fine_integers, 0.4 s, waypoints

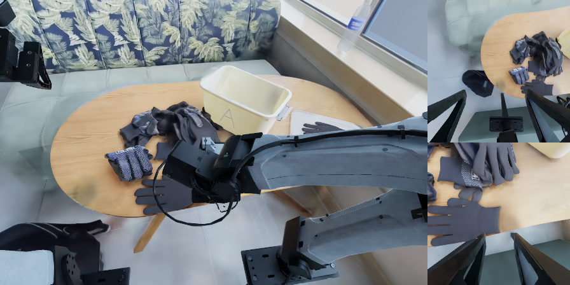R 178 -72 76, 49 -6 -87, -8 -100 2, 48. L 270 277 319, 49 2 -87, 1 -100 -2, 98. Camera -92 5 544, 66 -16 -74, -15 -99 8
17768,-7157,7552,29976,-1210,7957,4831,27025,27687,31877,-30208,-126,-7854,9812

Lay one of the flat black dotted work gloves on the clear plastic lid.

19512,-7011,1155,30005,-1072,7791,4910,27031,27686,31906,-30200,-116,-7872,9820
